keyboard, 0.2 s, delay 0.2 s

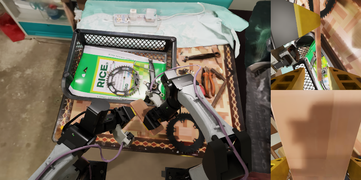R 87 745 163, -44 82 -36, 68 57 46, 75. L -5 703 179, 74 58 35, -48 81 -34, 31. Camera 868, 2 92 38, 100 -2 0

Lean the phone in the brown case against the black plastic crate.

R> x14 L> d7 f7 w4 k1 x1
